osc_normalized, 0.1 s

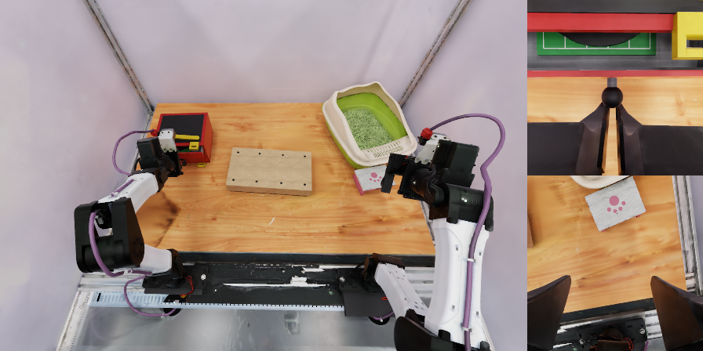R 210 -348 254, 69 -13 -71, -18 -98 0, 87. L 374 348 84, 76 0 -65, 2 -100 3, 7. Camera -115 11 854, 50 2 -86, 2 -100 -2

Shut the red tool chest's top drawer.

[0.000, 0.000, 0.000, 0.000, 0.000, 0.000, -0.99, 0.017, -0.002, 0.001, 0.000, 0.000, 0.000, 0.84]
